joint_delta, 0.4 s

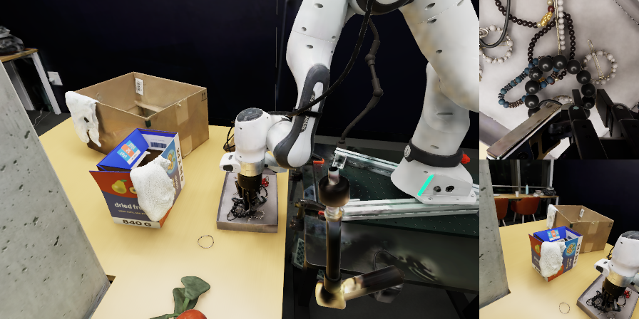R joints 3 41 8 -126 -20 165 -19, 503 119 38, -2 0 -100, -72 69 1, 22. Camera 404 752 683, 17 -80 -57, -98 -21 0

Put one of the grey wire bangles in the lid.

R509521496525497503512507
